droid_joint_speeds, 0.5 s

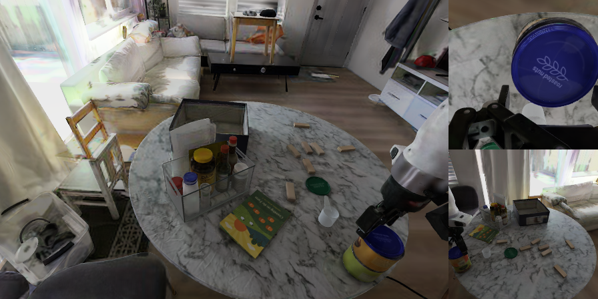R joints -2 -15 -3 -160 -2 146 10, 371 -36 127, -1 0 -100, 25 97 -1, 89. Camera 380 451 578, 59 -51 -62, -61 -79 7

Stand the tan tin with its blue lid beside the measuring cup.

[0.01, -0.09, 0.01, -0.17, -0.01, 0.08, 0.04, 0.00]
